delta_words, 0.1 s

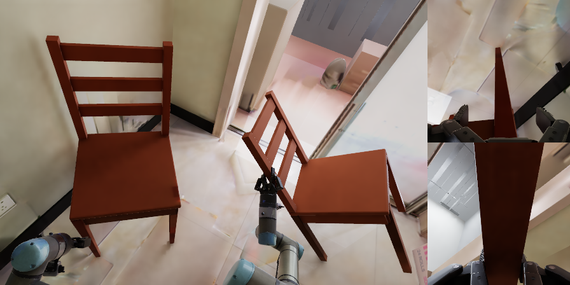R 411 924 697, 4 -35 94, -64 71 29, 37. L -364 1038 372, 0 88 47, -100 2 -4, 87. Camera 1447, 12 74 67, 99 -16 0

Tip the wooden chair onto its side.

R left 7 down 8 away 3 cw 1 tipright 1 close 37 L open 1
